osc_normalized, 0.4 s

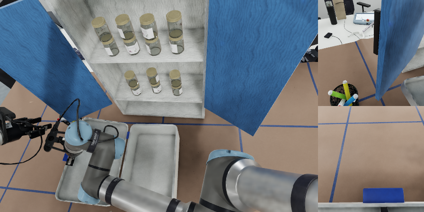R 355 345 181, 0 58 -81, 100 0 1, 0. L 463 468 272, 65 -28 -70, -40 -92 0, 72. Camera 149 -198 923, 51 20 -84, 10 -98 -18

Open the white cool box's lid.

[0.002, 0.008, -0.171, -0.041, -0.001, -0.008, 0.99, 0.000, 0.000, 0.000, 0.000, 0.000, 0.000, -0.63]
